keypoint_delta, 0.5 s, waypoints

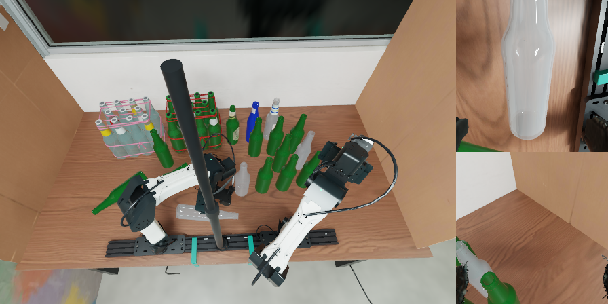R 371 603 384, 61 38 70, 75 0 -66, 91. L -98 870 332, -16 98 -11, -8 -13 -99, 90. Camera 1008, -1 84 55, 100 1 0

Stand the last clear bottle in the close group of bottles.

R500500500503500497497500503 L488603489493493488492502496
